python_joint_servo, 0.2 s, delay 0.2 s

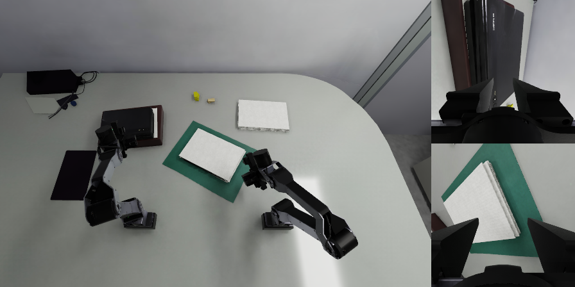R joints 29 53 23 -26 -1 -91, 206 -170 114, 49 30 -82, -70 -42 -58, 69. L joints 20 73 34 6 8 96, 356 390 171, 83 13 -55, 54 9 84, 32. Camera -198 -16 1028, 50 -1 -86, 0 -100 1
right.servo_j([0.510, 0.921, 0.410, -0.450, -0.024, -1.590])
right.gripper.move(0.069)
left.servo_j([0.347, 1.274, 0.589, 0.103, 0.140, 1.673])
left.gripper.move(0.032)

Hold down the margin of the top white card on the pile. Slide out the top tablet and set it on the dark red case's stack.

right.gripper.move(0.070)
left.servo_j([0.366, 1.123, 0.683, -0.195, 0.159, 1.688])
left.gripper.move(0.070)
